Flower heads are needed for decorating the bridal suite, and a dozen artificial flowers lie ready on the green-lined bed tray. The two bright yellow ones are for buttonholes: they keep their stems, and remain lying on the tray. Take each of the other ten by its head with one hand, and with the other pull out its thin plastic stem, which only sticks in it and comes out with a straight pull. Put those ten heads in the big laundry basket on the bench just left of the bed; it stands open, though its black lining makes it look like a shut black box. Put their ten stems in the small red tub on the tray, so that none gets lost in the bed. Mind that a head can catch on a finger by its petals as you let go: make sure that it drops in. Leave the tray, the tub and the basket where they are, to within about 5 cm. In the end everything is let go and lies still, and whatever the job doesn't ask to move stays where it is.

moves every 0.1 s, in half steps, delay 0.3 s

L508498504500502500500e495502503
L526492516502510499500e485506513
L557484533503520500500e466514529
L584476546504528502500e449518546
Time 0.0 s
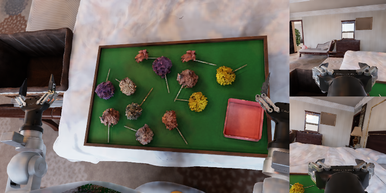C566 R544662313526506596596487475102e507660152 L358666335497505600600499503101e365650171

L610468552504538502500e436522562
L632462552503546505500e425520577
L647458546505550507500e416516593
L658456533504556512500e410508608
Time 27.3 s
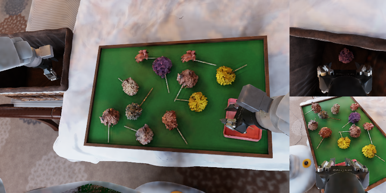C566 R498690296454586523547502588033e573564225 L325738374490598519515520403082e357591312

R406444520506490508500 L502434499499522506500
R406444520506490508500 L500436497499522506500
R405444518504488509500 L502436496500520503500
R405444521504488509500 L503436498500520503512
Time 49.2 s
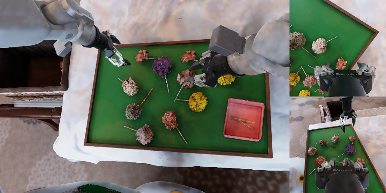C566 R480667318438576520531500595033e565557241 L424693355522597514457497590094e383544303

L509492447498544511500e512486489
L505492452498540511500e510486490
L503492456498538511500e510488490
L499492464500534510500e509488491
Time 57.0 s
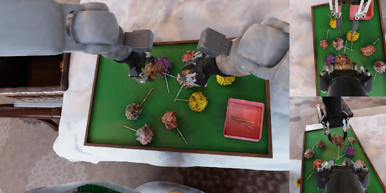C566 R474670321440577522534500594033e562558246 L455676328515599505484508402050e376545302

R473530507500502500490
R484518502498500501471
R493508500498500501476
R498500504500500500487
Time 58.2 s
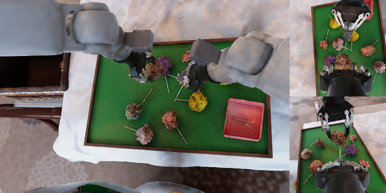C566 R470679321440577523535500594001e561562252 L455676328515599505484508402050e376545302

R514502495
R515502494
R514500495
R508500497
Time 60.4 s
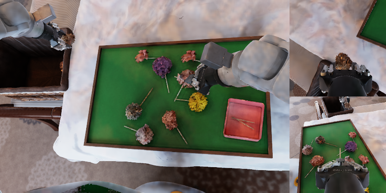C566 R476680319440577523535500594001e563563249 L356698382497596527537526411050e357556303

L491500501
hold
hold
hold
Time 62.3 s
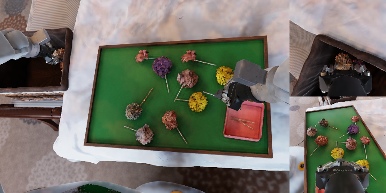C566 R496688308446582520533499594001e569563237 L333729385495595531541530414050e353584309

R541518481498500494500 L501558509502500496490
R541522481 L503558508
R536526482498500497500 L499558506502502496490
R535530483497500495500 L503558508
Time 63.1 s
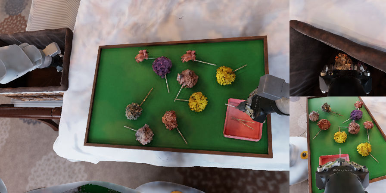C566 R511697300452586517532499595001e572564232 L331752386500595532541530414050e355610309

R516544488 L505494507502500499528
R513540494 L503494505500500500510
R507524495499500498520 L502496503
R502508499499500498520
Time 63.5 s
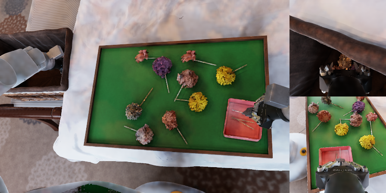C566 R515705297452586517532499595001e572568233 L331757387501594533541530414076e356617308

R498484501501500502516 L501472502
R498466501501498504505 L501448502497500502500
R482448505502500506514 L500420500495498503500e501406519
R463438514503500508514 L504408495495498503500e502394516
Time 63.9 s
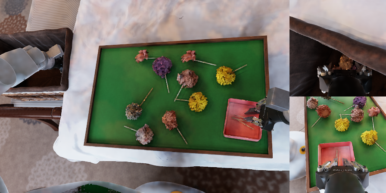C566 R517708297453587516532500595018e572569235 L331756387501594533541530414082e356615308

R435434519504500509510 L503402490495500503500
R422434528504500509500 L505404487495500503500
R412432525504498509500 L501404484493498505500
R414432524503498508500 L502404486492500503500
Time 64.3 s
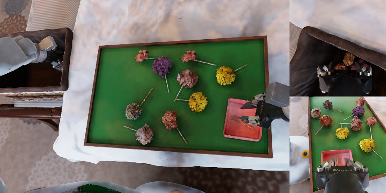C566 R511698298449584517532500595032e573566231 L331740387498595530541528413082e356598311

R414434524503498508500 L502402489495500503500
R412434525504498509500 L502404489495498503500
R414434524504498509500 L506404488493500505513
R416434523503498508500 L503402490493500505513
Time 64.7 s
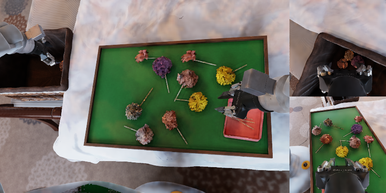C566 R497686302444581519532500595033e571562232 L331723385495596526540526412082e355581310

R449460514 L504440495497500502509
R481488504 L502480499
L501502494
hold
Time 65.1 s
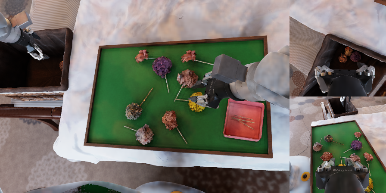C566 R479672308439576521532500595033e568558235 L330702382492597522540523412093e356564306

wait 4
L514502500502500496500e499498498
L548506503506496491500e502494499
L597510502509492481500e505488497
L646510500510488476500e508484497
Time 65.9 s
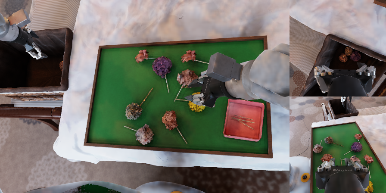C566 R478672308439576520531500595033e567558236 L331701382492597522540523411094e356562305

L680506491511484470500e508480494
L707500474509482467500e510476493
L716494448504480468500e511472492
L718484420498480470500e513470491
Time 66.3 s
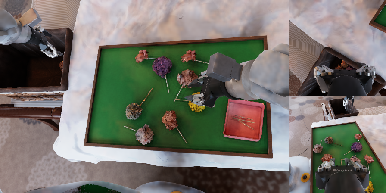C566 R478672308439576520531500595033e567558236 L351703383502596529551524417094e357560304

L709478390492480474500e514468488
L690472364486484480500e514468488
L664470338484488487500e512468486
L631468322479492495500e511470485
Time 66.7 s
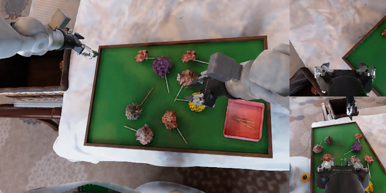C566 R478672308439576520531500595033e567558236 L392701372517593533568514428094e359554302

L599470310477496502500e512472486
L566468319480500507500e511474488
L538470331483504510500e508478487
L519474360485506510500e508482490
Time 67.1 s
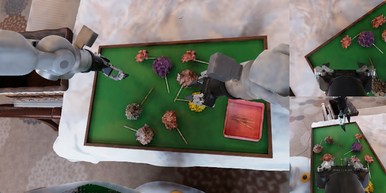C566 R478672308439576520531500595033e567558236 L420695341519595524576501435094e362548300

L507480395489506508500e506486491
L502488437493504505500e504492495
L502494474e500496497
L502496496
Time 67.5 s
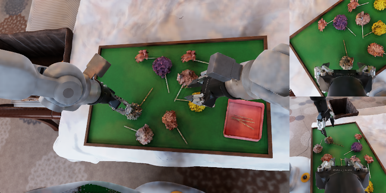C566 R478672308439576520531500595033e567558236 L426690310512599512576499435094e363544298

L504498502
hold
hold
L505522504
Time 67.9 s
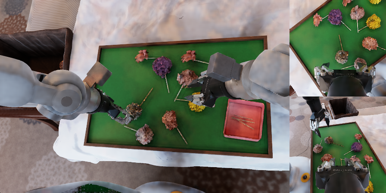C566 R478672308439576520531500595033e567558236 L426689305510599510575499434094e364543298

L506546508
L504558509
L504560509
L504560509
L503558508
L501550509
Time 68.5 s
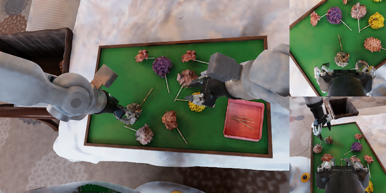C566 R478672308439576520531500595033e567558236 L428696306511599511575499433094e367548302

L500542507
L501522504500500500460
L500508503500500500460
L500500503500500500460
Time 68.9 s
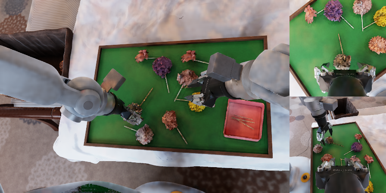C566 R478672308439576520531500595033e567558236 L429708307511599510575499434094e372557309

L500500503500500500460
L498500501500500500460
L500500503500500500460
L497476500500500500464
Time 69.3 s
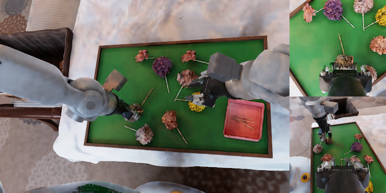C566 R478672308439576520531500595033e567558236 L429710308511599510575499433047e373559310

L495452496500500500464
L503430498504510499464
L511418502507520500490
L532424514510530500490
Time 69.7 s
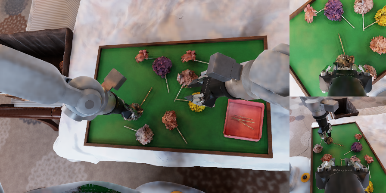C566 R478672308439576520531500595033e567558236 L428707308510599510575499433037e372556308

L547436525512534499490
L556448531513536501490
L559452539513536501490
L562454539513536501490
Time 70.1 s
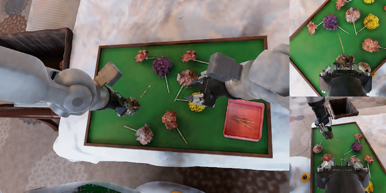C566 R478672308439576520531500595033e567558236 L432692309512598513563503422037e371545301

L560452541514534502490
L562452539514536502490e547464479
L562452539514536502490e550464477
L536472526516564513490
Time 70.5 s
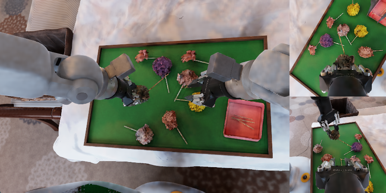C566 R478672308439576520531500595033e567558236 L443683316514597518541511409037e376539298

L514490510518596522490
L497500500516602526490
L496500501518602526490e537474476
L496500501510558515490
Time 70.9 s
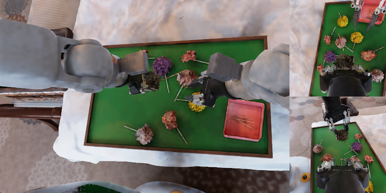C566 R478672308439576520531500595033e567558236 L453676321517596522498523403037e384533294

L495500496501512504490
hold
hold
hold
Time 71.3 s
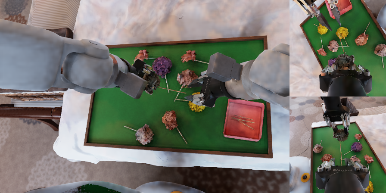C566 R478672308439576520531500595033e567558236 L453676321516596522445527421037e389529291

R487516506500494500500
R475534513500488500500
R470542514500486500500
R470542514499488498500
R472538512499492498489
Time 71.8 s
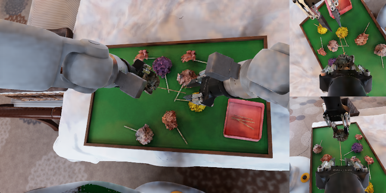C566 R477672309438576520530500595033e567558238 L452676321516596522445527421037e389529291

R473534514500496500489
R486522508500498500470
R494510502500498500476
R498502501500500500487
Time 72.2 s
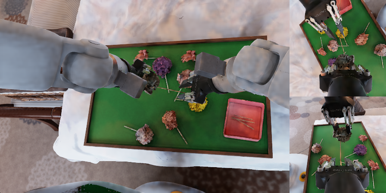C566 R470681312437577514522500598028e562562250 L452676321516596522446527421037e389529291

hold
R515506497
R528510495
R534512493
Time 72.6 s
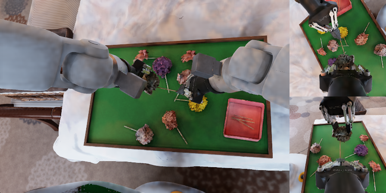C566 R469683312437577514521500598001e561563253 L452676321516596522446527421037e389529291

R528510495
R522506497
R519506496
R518504497
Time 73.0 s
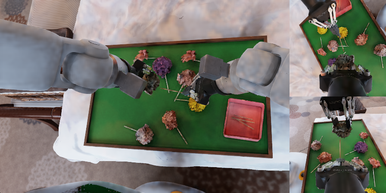C566 R473685311437577514521500598001e562564251 L452676321516596522445527421037e389529291

R516504498
R517504500
R516504498
R510502500
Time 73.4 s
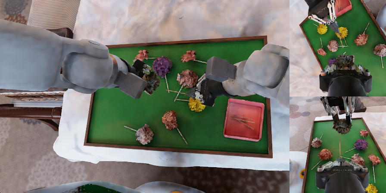C566 R476686310437577514521500598001e563564250 L452676321516596522445527421037e389529291

R506500501
hold
hold
hold
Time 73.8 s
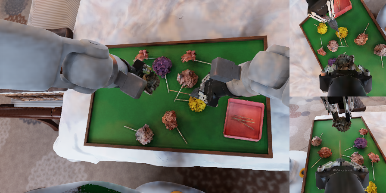C566 R478687310437577514522500598001e564565249 L452676321516596522446527421036e389529291

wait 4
L494500519499494498490e492504503
L472500568500476493490e468514513
L432506633501452487490e436532523
L372518683498430484490e406548530
L298536706498416484490e385564527
L220560697498408487490e375576520
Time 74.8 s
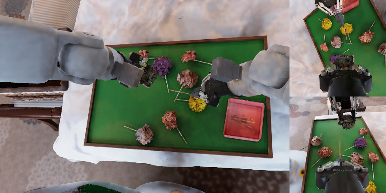C566 R478686310437577514522500598001e564565248 L449676330517596524456529415036e384532292

L309546610498442494490e424550510
L274556579499442498490e425554501
L196576562497426500490e402570493
L246566535496444505490e427556493
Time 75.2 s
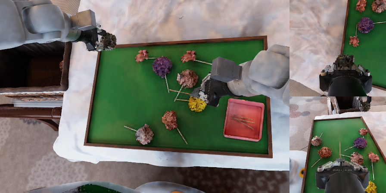C566 R478686310437577514522500598001e564565248 L408683367512595530510529405036e362544297

L267562496497452507490e439550489
L243562478499448506490e432556480
L290554467496462508490e448544485
L357536464496474505490e466530487
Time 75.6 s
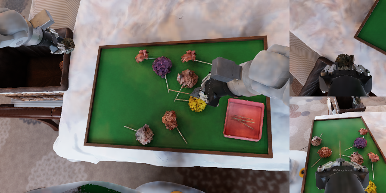C566 R478686310437577514522500598001e564565248 L364695376499595531544528415036e348554296

L400520480500480503490e476520490
L424518475498486504490e483516493
L487504495
L502498503
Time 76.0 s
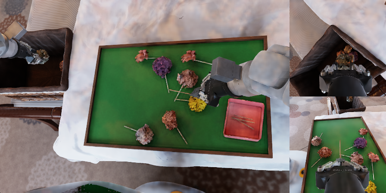C566 R478686310437577514522500598001e564565248 L323705371488595528566529430036e338562293

L502498503
L504498502
L504500502
hold
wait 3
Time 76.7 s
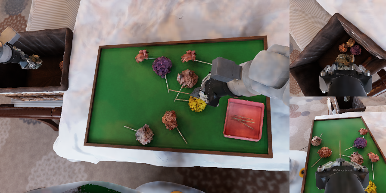C566 R478686310437577514522500598001e564565248 L317706369486595527568529433036e336563292

R516504491498508497500 L501524502
R533508481494514492500 L501546502497500500490
R539508472491518491500 L500558500
R539506475494518492500 L501556504497502500490
R539508475494520492500 L501558504496502498490
R538508473494520492500 L501558504
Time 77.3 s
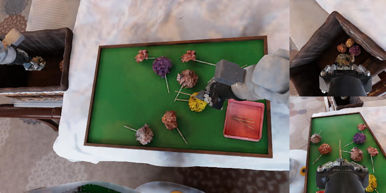C566 R483688308441579516528501596001e566564245 L318712370487596526568528432036e337568295

R538508473494520492500 L498556504497500500490
R536508475493520493500 L501558504
R537508476494520495500 L500556507497500500490
R539508475495520493500 L500558503496500498490
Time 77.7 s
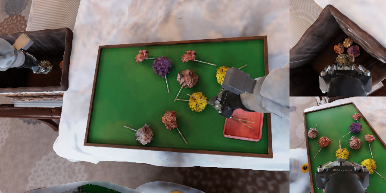C566 R492690303449584520541503591001e569562237 L318724370488596524568526431036e340577300

R539508475494520492500 L499556506
R536508475494520492500 L498558504497502500490
R537512476497520492500 L501558504496502498490
R536516475498520494500 L499556506
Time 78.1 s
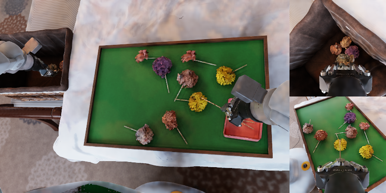C566 R500692299457587524554504584001e571562230 L319735371489597522568523431036e343588304

R533520477497520495500 L497556507497500500490
R531524478495520493500 L499558506
R528530480497518492500 L497552507497502500490
R524536478497516495500 L498546504
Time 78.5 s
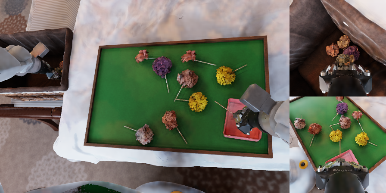C566 R509695295466590527566502575001e574563223 L319747371491598519568521430036e347600306

R518542477496512498500 L496524505500500500540
R516544481499508498500 L501512494498500501540
R512542486 L506508488497500500540
R510540486 L502498499500500500522
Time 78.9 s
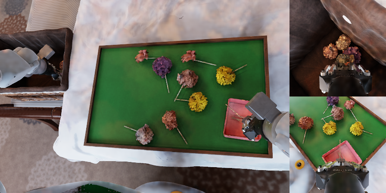C566 R514700292474592530574500567001e575566221 L319755373491598518568519430036e351611307

R507524493497502500520 L500496500500500500508
R502510496497500500520 L497496500e509496506
R498482501501492502516 L496478498e506474508
R497464500502486506505 L498462497
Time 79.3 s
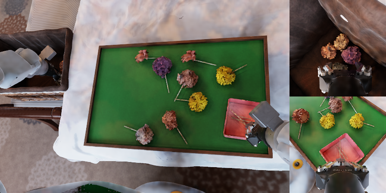C566 R517708290475592530577500564003e576570222 L320757373491598518568519429080e351612307

R484444519503484508514 L500442500
R470434534506480508513 L494432492501500502500
R449430556509476509509 L496428491
R434430569509476509500 L500430486
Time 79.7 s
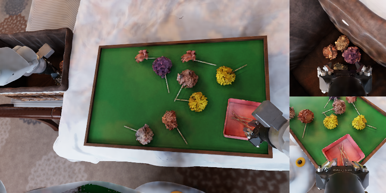C566 R516704289470591528572502569022e575568221 L320751373491598518568519429081e351606308

R426430572509476509500 L498430484
R424434566507476510500 L497430485503500500500
R422434567507476510500 L497430485
R424434569510478510500 L500430483
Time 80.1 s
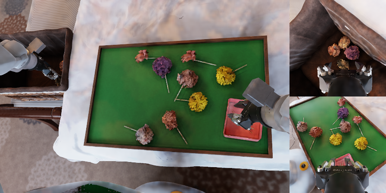C566 R505690300459587527560503580033e572562225 L320737372490598519568520429081e347590307

R424432569510478510500 L498428487
R424434566508478511500 L499430488
R424434569510478510500 L498430487503500500513
R425436567510478510500 L498430487503500500513
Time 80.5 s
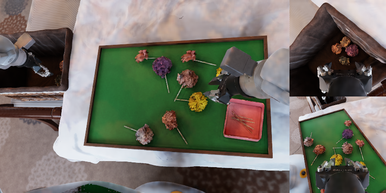C566 R489676313448582524546503589033e567557236 L319723370490597520567521429081e344576302

R453462541506488505500 L498460487500498500509
R484490516 L500488493
L500502493
L497502495
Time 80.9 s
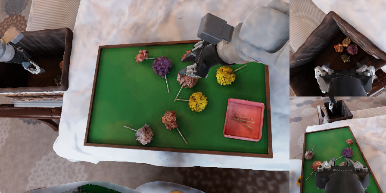C566 R475663325439577521532500595033e561555246 L319709368490597522567523430093e342565297

L498502497
hold
hold
hold
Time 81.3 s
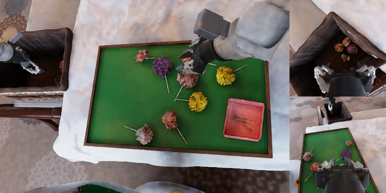C566 R474663326439576521531499595033e560555247 L319708368489597521568523430094e342564297

hold
L531494510499506498500e508496504
L620478538495520493500e535484519
L740454563492538489500e574470536
L834436558490554485500e607460544
L724460526493538490500e570474526
L734460492491542494500e578476524
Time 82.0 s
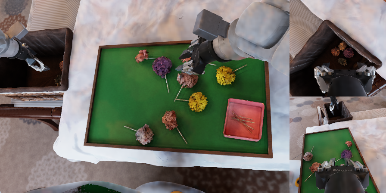C566 R474663326439576521531499595033e560555247 L327708369492598519565520426094e344563298

L790454447483554497500e606474526
L743458463490542492500e584478519
L690470440489536495500e571484511
L674474417487538502500e575488509
